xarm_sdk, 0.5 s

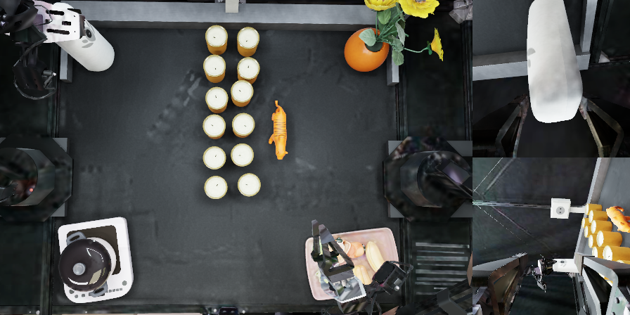R -92 -161 226, 95 30 0, 2 -5 -100, 55. L 298 326 187, 36 -5 -93, 10 99 -2, 51. Camera -9 6 856, 7 -3 -100, 0 -100 3
right.set_servo_cartesian([-91.9, -161.0, 225.8, -90.0, -3.0, -72.6])
right.set_gripper_position(849)
left.set_servo_cartesian([297.7, 326.4, 186.8, -178.8, 21.2, 174.6])
left.set_gripper_position(783)

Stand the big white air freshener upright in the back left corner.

right.set_servo_cartesian([-91.8, -160.9, 225.7, -90.0, -3.0, -72.6])
right.set_gripper_position(848)
left.set_servo_cartesian([297.2, 327.4, 172.9, -179.5, 19.8, 174.8])
left.set_gripper_position(226)
